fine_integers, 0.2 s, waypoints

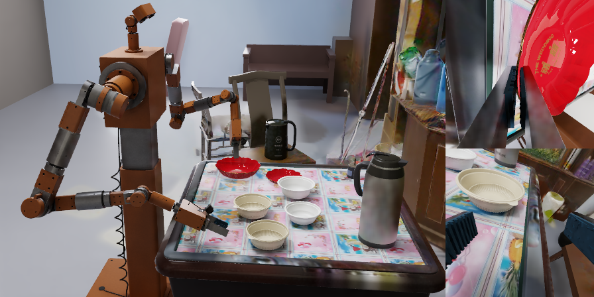R 376 -391 86, 92 0 -40, 12 -95 28, 88. L 358 366 50, 9 -55 -83, 14 -82 55, 3. Camera 518 -1777 871, -10 93 -34, 99 10 0
37600,-39065,8558,24610,3760,16188,8800,35848,36580,5004,25461,2132,599,320

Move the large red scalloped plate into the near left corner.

37601,-39163,8362,24616,3765,16174,8800,35117,35664,6312,25454,2219,555,0
